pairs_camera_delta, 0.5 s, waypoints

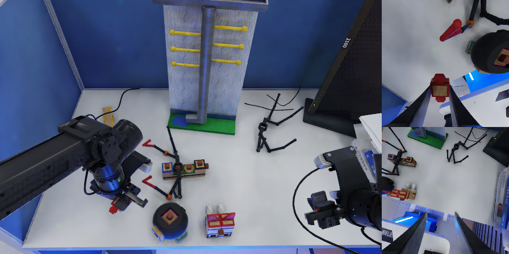R 265 144 523, -16 11 98, 96 -19 18, 49. L -172 179 632, -2 65 76, 84 42 -34, 30. Camera 703, 1 -65 -76

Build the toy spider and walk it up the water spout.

R: position x=+0 y=+0 z=+0 rotation rx=-0.1 ry=+0.0 rz=+0.0 grip=+1 | L: position x=+105 y=+6 z=-42 rotation rx=+0.1 ry=+8.4 rz=+8.7 grip=-30
